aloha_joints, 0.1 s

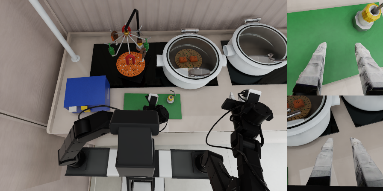R joints -21 55 -36 -1 6 0, 262 -404 241, 87 -24 -42, -26 -96 0, 28. L joints -70 123 -74 -3 37 -44, 262 -87 71, 68 -30 -66, -23 -95 19, 42. Camera 9 -31 844, 37 2 -93, 3 -100 -1
[-1.222, 2.153, -1.293, -0.060, 0.644, -0.774, 0.41, -0.363, 0.953, -0.626, -0.016, 0.099, 0.002, 0.28]

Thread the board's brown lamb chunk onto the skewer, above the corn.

[-1.216, 2.142, -1.397, 0.159, 0.624, -0.935, 0.42, -0.363, 0.953, -0.626, -0.016, 0.099, 0.002, 0.27]
